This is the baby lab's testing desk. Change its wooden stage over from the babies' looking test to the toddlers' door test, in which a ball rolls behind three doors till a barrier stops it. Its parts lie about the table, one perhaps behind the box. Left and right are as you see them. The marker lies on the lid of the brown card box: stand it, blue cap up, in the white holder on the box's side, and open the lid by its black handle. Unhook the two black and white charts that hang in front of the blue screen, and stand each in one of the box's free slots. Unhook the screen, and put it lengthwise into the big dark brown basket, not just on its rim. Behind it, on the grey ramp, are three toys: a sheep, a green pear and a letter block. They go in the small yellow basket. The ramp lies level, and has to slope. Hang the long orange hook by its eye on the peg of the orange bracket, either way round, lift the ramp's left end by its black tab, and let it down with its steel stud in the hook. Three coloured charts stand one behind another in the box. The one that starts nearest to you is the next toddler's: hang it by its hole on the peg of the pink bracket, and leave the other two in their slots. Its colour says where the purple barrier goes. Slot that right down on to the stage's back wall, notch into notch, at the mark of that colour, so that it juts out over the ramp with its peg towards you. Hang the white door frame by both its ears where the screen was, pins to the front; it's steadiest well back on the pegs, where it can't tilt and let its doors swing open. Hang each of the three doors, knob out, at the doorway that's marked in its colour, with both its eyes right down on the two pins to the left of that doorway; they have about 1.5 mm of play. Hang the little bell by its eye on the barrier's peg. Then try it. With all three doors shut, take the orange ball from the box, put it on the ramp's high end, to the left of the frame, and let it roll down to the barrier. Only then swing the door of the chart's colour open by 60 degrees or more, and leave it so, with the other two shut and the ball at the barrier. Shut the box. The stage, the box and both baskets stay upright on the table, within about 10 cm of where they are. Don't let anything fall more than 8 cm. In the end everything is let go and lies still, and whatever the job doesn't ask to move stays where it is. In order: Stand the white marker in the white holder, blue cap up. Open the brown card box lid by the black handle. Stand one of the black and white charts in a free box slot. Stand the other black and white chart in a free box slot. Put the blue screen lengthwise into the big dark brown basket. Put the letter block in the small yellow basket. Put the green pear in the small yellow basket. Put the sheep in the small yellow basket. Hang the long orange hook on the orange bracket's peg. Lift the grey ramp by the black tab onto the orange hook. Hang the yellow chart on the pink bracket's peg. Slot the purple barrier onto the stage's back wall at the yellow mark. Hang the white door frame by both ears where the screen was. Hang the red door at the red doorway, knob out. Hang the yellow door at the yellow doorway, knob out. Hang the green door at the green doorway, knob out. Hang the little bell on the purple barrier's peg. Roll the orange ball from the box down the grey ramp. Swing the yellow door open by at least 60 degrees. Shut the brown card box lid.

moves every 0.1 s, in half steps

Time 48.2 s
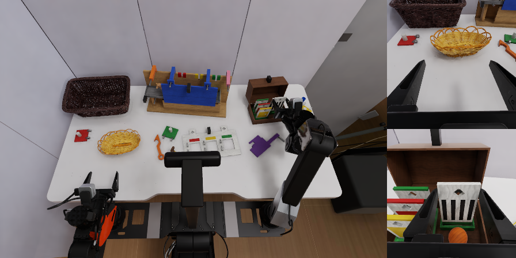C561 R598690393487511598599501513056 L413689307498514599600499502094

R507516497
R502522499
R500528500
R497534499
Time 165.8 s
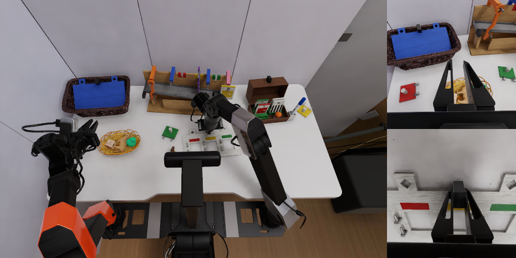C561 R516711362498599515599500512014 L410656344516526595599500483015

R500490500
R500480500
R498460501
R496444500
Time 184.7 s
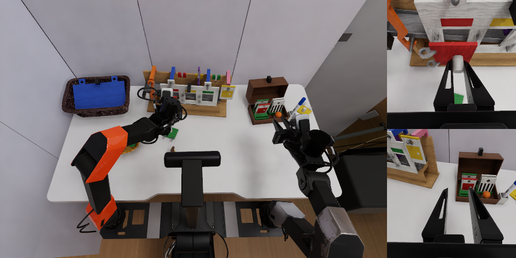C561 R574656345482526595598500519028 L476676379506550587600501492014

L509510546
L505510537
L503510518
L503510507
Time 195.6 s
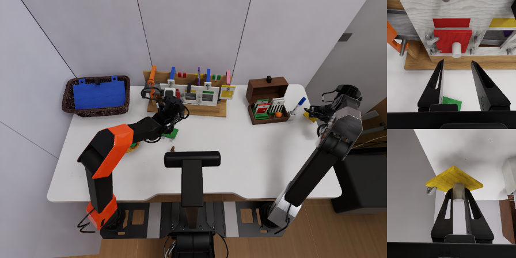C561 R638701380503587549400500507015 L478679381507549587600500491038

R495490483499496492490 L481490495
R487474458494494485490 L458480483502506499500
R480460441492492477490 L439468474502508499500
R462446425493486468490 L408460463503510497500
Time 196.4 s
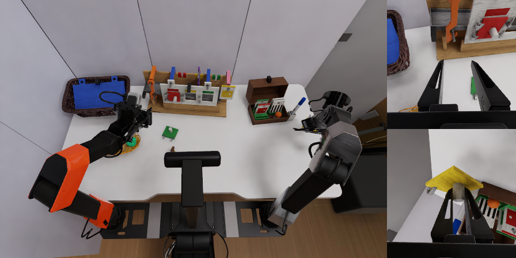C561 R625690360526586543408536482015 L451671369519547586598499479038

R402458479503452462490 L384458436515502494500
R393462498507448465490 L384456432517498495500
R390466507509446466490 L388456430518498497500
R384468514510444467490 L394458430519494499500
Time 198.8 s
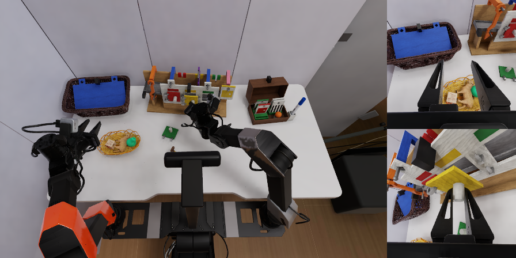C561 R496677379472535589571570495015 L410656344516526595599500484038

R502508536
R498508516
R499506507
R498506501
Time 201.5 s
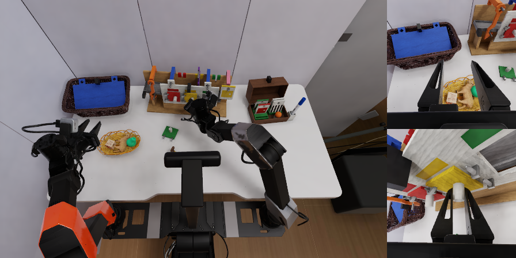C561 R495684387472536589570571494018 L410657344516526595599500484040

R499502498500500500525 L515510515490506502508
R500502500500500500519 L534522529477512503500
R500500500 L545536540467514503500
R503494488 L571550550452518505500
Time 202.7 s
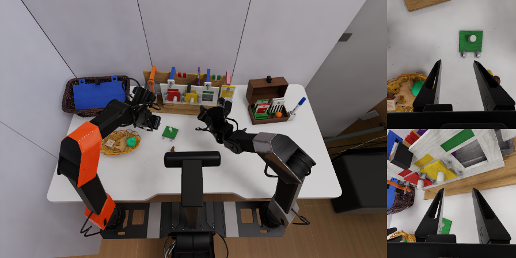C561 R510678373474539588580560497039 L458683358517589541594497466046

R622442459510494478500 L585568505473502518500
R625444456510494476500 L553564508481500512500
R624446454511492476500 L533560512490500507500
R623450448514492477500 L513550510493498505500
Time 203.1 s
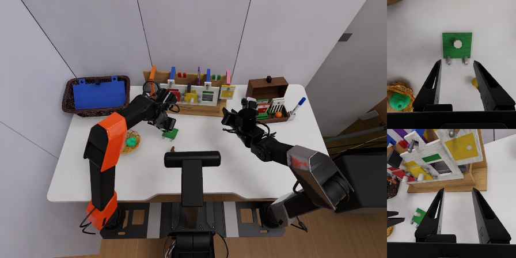C561 R535670365475538589591541508039 L470695360511595529594500466046

R624454443514494477500 L504538509
R622454440518496475500 L500524506
R621452442522498475500 L500512500
R611456444522500475500 L501506502
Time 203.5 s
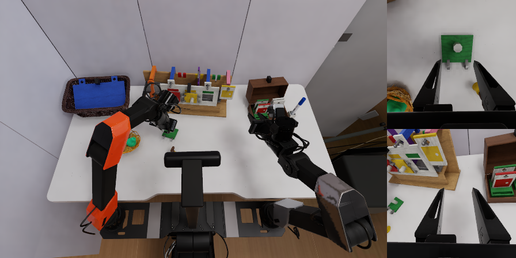C561 R558663355476533591596521517039 L470698360510595529594500466046

R603458446521504474500 L501504502
R578464454518504475500 L500504500
R561470459513502479500 L500504500
R537478469509500485500
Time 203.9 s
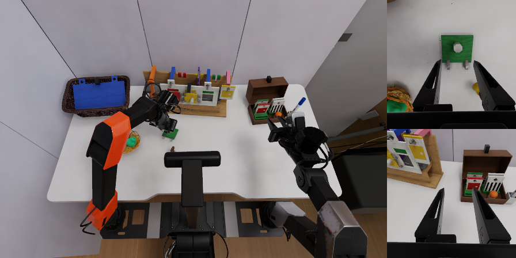C561 R572658347481528594598503519039 L470698360510595529594500466046

R526482480507502491500
R511488489505500496500
R505494496
hold
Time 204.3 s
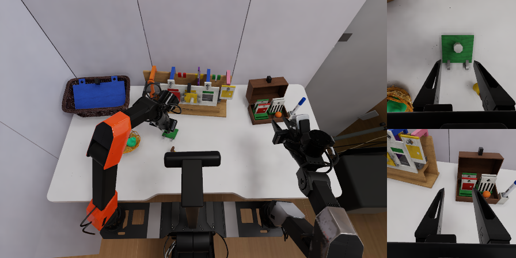C561 R574656345482526595598500519039 L470699360510595528594501466046

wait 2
L503508503502500499491
L504516505502502499491
L508532508500502500494
L511544511
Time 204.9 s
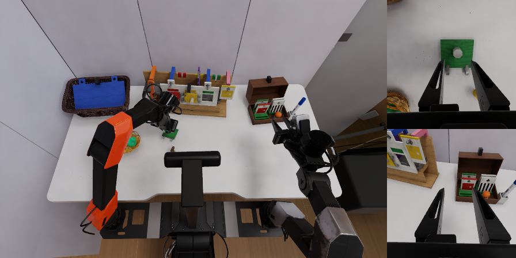C561 R574656345482526595598500519039 L471702362511595530594500466037

L509548511
L504544509
L500532506
L502526504
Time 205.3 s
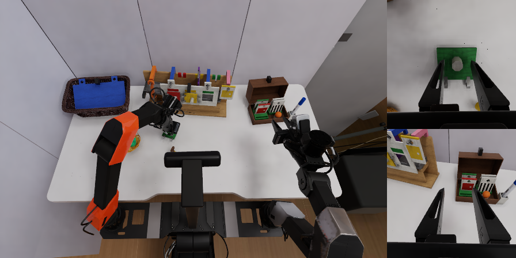C561 R574656345482526595598500519039 L472709364510595530594501466037

L501514502
L500506500
L500502500500500500463
L500500500500500500463
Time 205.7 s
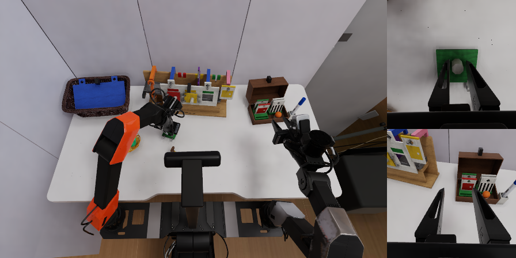C561 R574656345482526595598500519039 L472710364510595530594501466019

L500500500500500500478
L500502500499502498487
L500500500500502500487
L499500498500500500487
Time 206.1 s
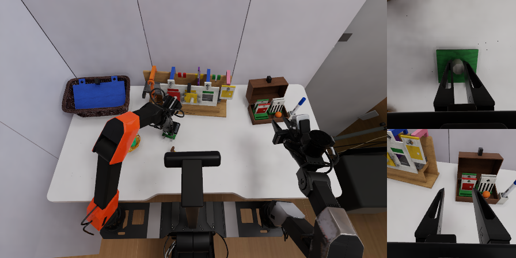C561 R574656345482526595598500519039 L472710364510595530594501466014

L500490500
L500478500
L502464499
L504454505
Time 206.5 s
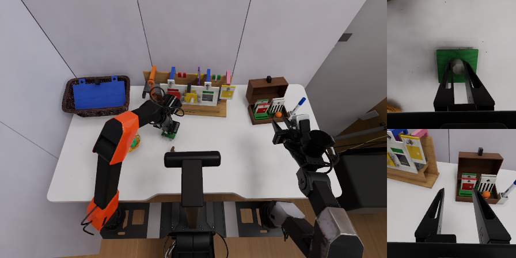C561 R574656345482526595598500519039 L472707364509596528594501465014

L504460505
L503470503
L501482502
L501488502
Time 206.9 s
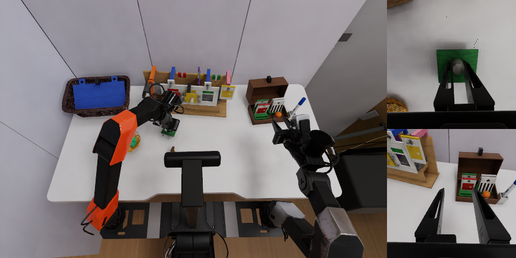C561 R574656345482526595598500519039 L472704364510595528594501466014

L503490501
L501490502
L501490502
L501492502
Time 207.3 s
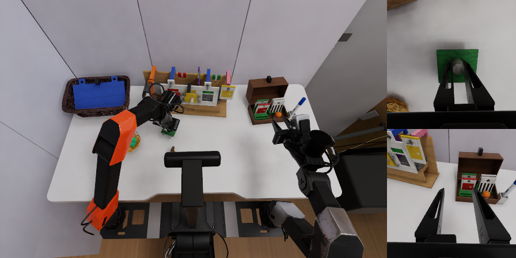C561 R574656345482526595598500519039 L472703364510595529594501466014

L501496502
L502498499
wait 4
L501496502507504501490
L503492503511510506490
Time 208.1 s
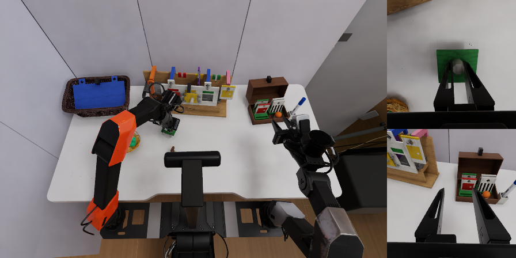C561 R574656345482526595598500519039 L472702365509594532593503464014

L514480503524522511490
L523470508534532514490
L536464502539536516490
L541462504545538518490
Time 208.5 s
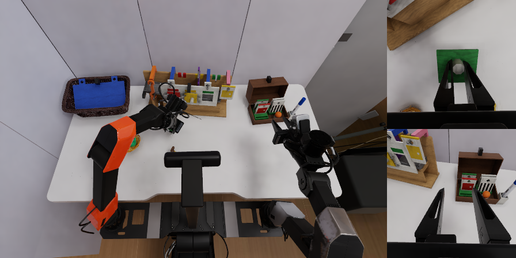C561 R574656345482526595598500519039 L478696367508585553582525448014

L548466499545540520490
L547468498544536521490
L547472498544536523490
L548476499543536525490
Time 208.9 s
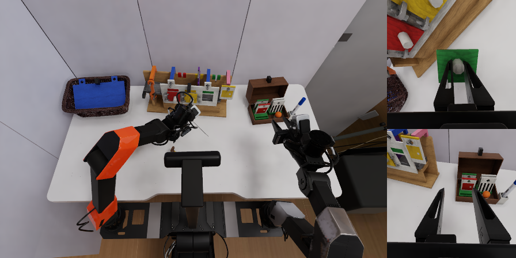C561 R574656345482526595598500519039 L487689368513565575559556442014

L548482499542532528490
L548486501543530530490
L554484503544530531490
L555488507544528531490
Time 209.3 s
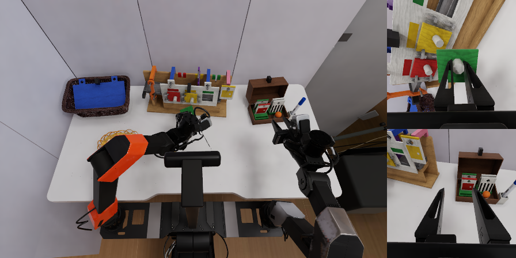C561 R574656345482526595598500519039 L497682369520541589532583455014

L562486508547528528490
L566486511548528525490
L564494512545526524490
L559500512542524523490
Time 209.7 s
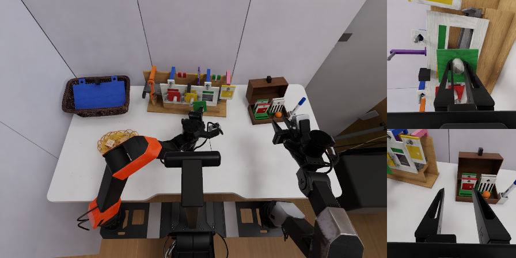C561 R574656345482526595598500519039 L510675371532512594509598484014

L544510516534516518490
L529516522526512515490
L518518538513506510490
L508516551
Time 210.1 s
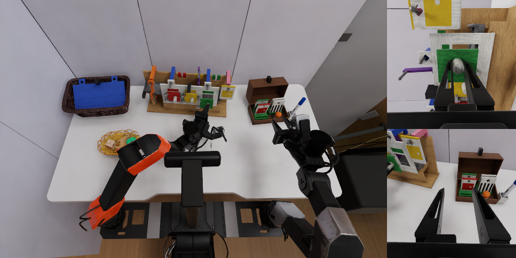C561 R574656345482526595598500519039 L515676376539501592500600498014

L506510545
L506508534
L503508518
L501508508
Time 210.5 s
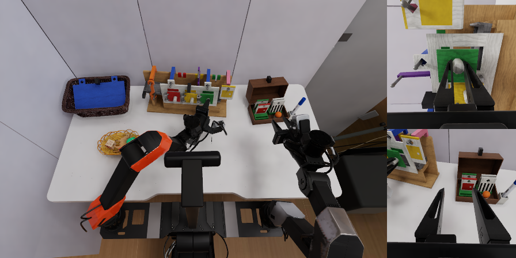C561 R574656345482526595598500519039 L516676381538501592500600499014

L502508504
L502508504
L502508504
L501506502
L499504503
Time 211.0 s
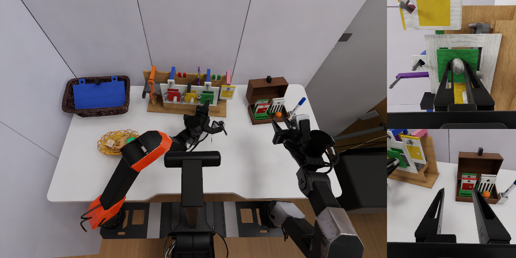C561 R574656345482526595598500519039 L516677381538501592500600499014

hold
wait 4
L505496507502502499490
L510492513504504498490
L506494519
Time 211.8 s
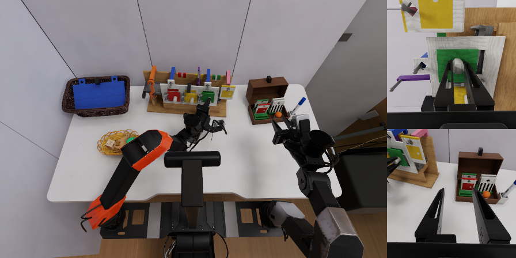C561 R574656345482526595598500519039 L517676383540500592500600500014

L505500522
L502510514
L500516504
L500522500
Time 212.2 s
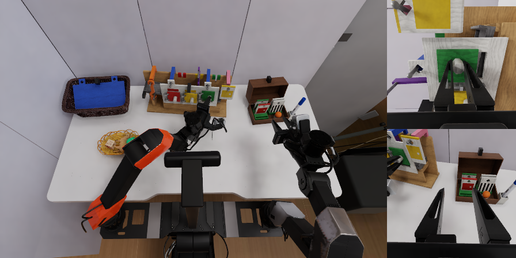C561 R574656345482526595598500519039 L517677385540499592501600501014

L501524497
L502526499
L500528500
L502524499
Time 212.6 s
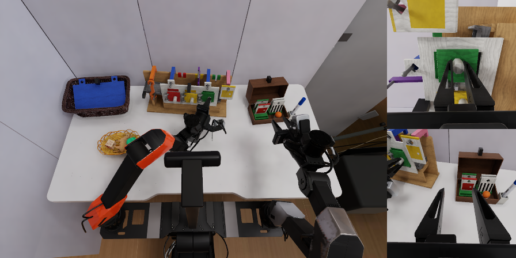C561 R574656345482526595598500519039 L517680385540498592502600502014

L502522499
L502512499
L500508500
L500508500
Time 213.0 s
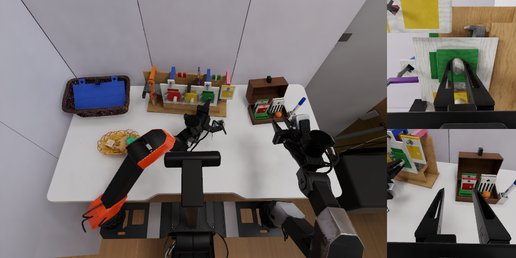C561 R574656345482526595598500519039 L517681385540498592501600501014

L500508500
L500506500
hold
hold
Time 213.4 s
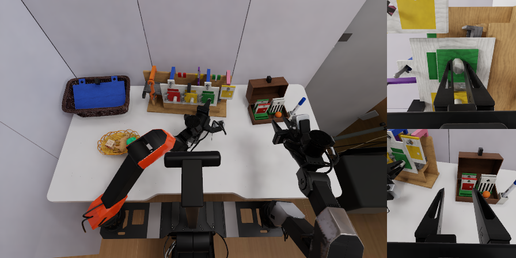C561 R574656345482526595598500519039 L517682385540499592500600501014

hold
R493506499500498500518 L500500500500500500526
R484512498500496500518 L500500500498500501526
R459526496501488502509 L500500500500500500520
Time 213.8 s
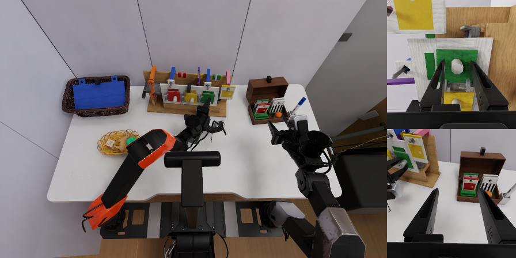C561 R571657345480525595598500521056 L517682385540500592500600500037

R441538494502482504500 L499496498
R415554490499474503500 L496492486
R399564488496468502500 L492494475
R386572487493462499500 L484492461
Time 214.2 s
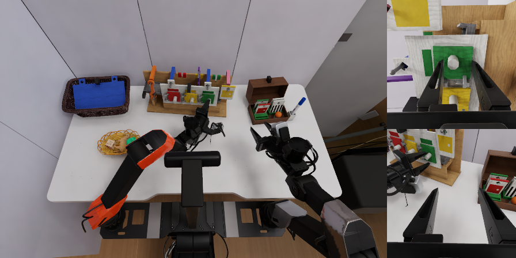C561 R555665343463523590592501538056 L516684383540501592499600500039

R384574488492462497500 L482488451500500496500
R381574485491464495500 L468482459496500491500
R381574481489464494500 L454476474491498489500
R379570475489464494500 L426460479486496482500
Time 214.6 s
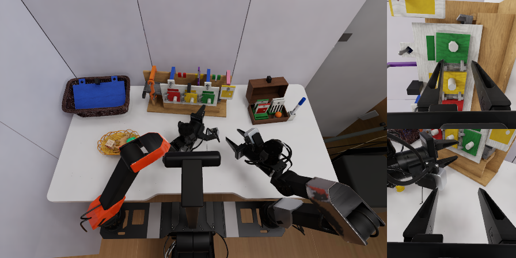C561 R532676339442526577580500560056 L509683376540504592505600494039

R381568475491468495500 L403450480480494474500
R381568470493468494500 L383442480478492468500
R382572467494468492500 L371436478476492464500
R387572463495468493500 L364436477475490463500
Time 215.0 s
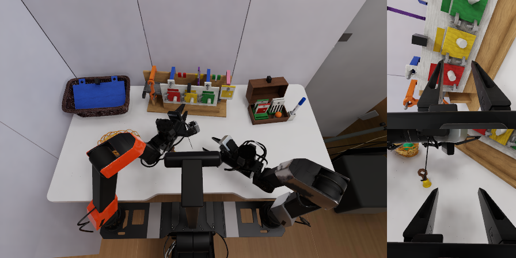C561 R509685333427527562565501576056 L487677373537514592527593475039

R389570462498468494500 L362436478477488462500
R406562468498472496500 L365436473480488458500
R423556476498476496500 L365438468482488458500
R440546493499486498500 L368442460484486457500
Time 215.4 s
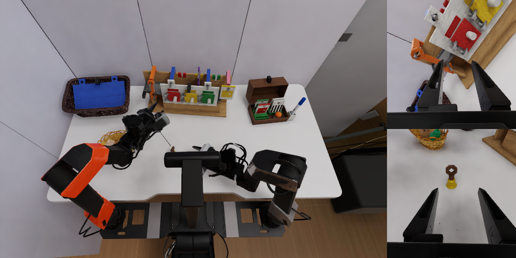C561 R492694328417528549551500586056 L461669368535521591554575462039

R451534508499494498500 L368444456486484456500
R464526513 L371450446488484457500
R475516513 L371456442488480455500
R487512505 L375462436487476453500
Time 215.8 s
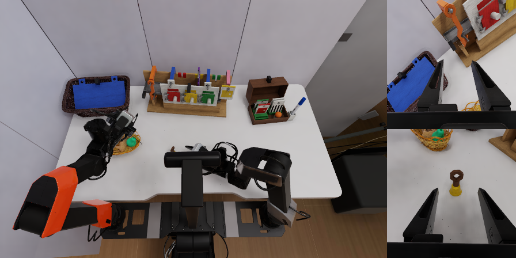C561 R485697330416527547549500587056 L437664359531523592579547461039

R494508502 L378464432487472453500
R498506501 L392464435489470455500
L406464442490470456500
L429464456494476466500
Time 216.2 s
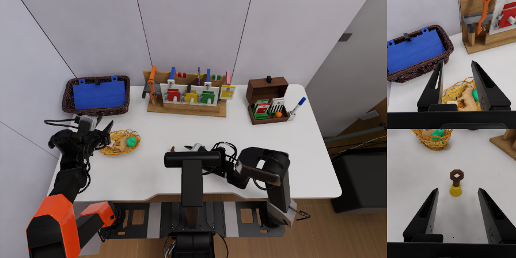C561 R485698330416528547549500587056 L417660348522526594596513474039

L443466468496478471500
L465476478499486481500
L477482486500490489500
L491488493500496496500
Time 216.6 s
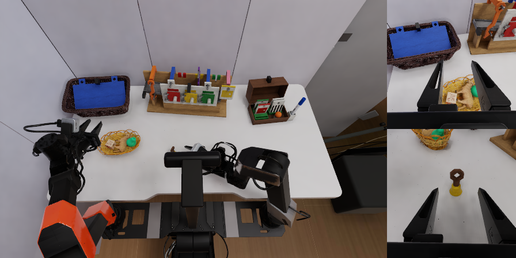C561 R485698330416528547549500587056 L410657344516526595599499483039

L498490496
L501494497
L501494497
L502494499
L502494499
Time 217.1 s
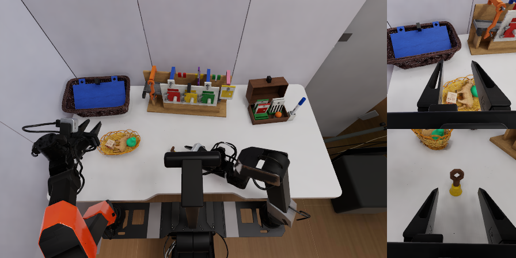C561 R485698330416528547549500587056 L410657344516526595599499483039

L502496499
L500496500
hold
hold
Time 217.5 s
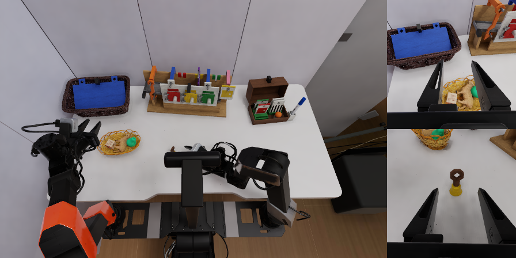C561 R485698330416528547549500587056 L410656344516525595599500483039

hold
hold
R493502505500498500490
R487506510500498500490
R473512518500498500495
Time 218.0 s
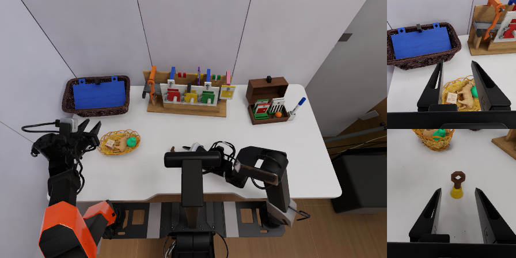C561 R483698330416528546548500588047 L410656344516525595599500483039

R463520525500496500500
R462520523
R467520520
R476514515
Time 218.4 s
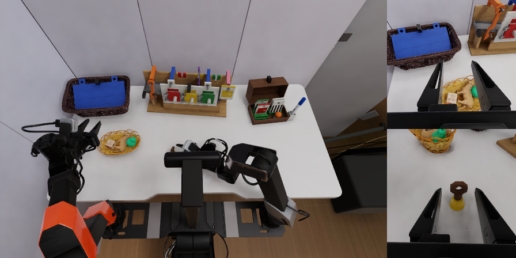C561 R476701334415528544546500589047 L410656344516525595599500483039

R481510512
R490506507
R496504502
R501500502498502501460
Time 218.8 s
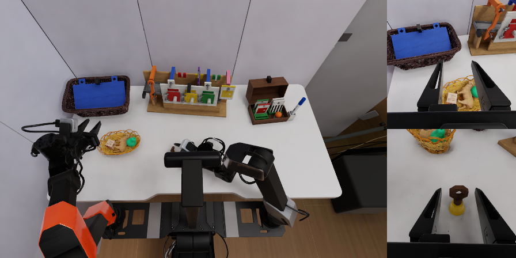C561 R474702335415528544546500589040 L410656344516525595599500483039

R501500502500502500460
R501500502500502500468
R500498500500500500476
R500498500500500500476
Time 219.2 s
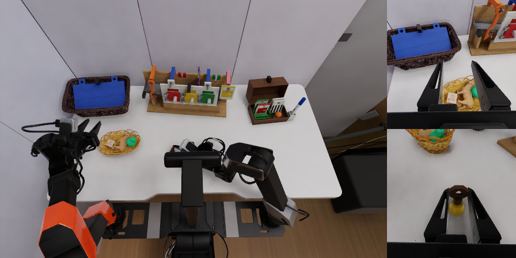C561 R474702336415528545547500588025 L410656344516525595599500483039

R500500500500500500476
R500490500
R500480500
R500466500
R500452500
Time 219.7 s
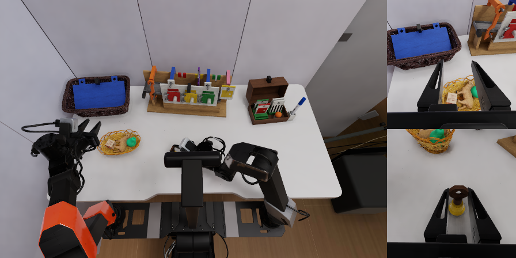C561 R474700336416530544547500588025 L410656344516525595599500483039

R498454501
R497462499
R499480498
R500488500
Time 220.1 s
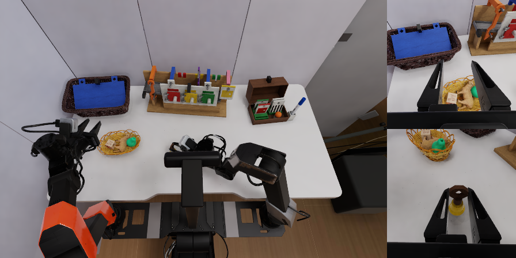C561 R474695336415529545547500589025 L410656344516525595599500483039

R500494500
R500496500
R500496500
R500496500
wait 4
R502492506501506502490
R505484511499512503490
R512464523500524504490
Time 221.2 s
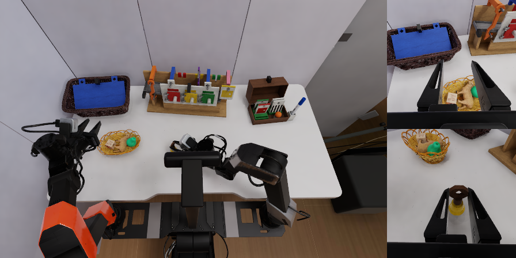C561 R475693338419528551553500585025 L410656344516525595599500483039

R518444533502534504490
R529422553504544505490
R537408567507552506490
R547400580509560505490
